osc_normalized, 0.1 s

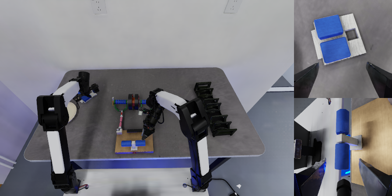R 206 -37 115, -62 48 -62, 72 1 -70, 53. L 535 346 70, 44 25 -86, 56 -82 5, 81. Camera -126 -53 815, 64 -1 -76, -1 -100 0

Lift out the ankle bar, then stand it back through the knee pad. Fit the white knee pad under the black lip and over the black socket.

[0.000, 0.000, 0.000, 0.000, 0.000, 0.000, -0.23, 0.021, 0.020, -0.006, -0.001, 0.013, 0.044, -0.87]
